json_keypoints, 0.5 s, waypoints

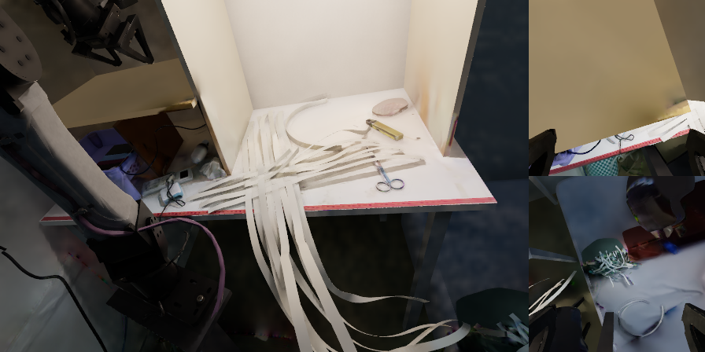R 276 -390 312, 46 -2 -89, -1 -100 1, 90. L 275 512 317, 48 2 -88, 2 -100 -2, 90. Camera -88 1 422, 61 47 -63, 44 -87 -23
{"right": {"points": [221.0, -388.2, 418.7, 276.9, -335.3, 311.6, 275.8, -444.9, 313.0]}, "left": {"points": [217.4, 509.5, 422.3, 275.7, 457.3, 316.1, 273.9, 566.9, 317.8]}}

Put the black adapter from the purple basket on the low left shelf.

{"right": {"points": [226.8, -345.4, 401.1, 279.8, -288.7, 294.4, 289.3, -397.9, 297.4]}, "left": {"points": [192.4, 522.7, 412.7, 259.0, 471.5, 311.1, 242.6, 579.6, 304.9]}}
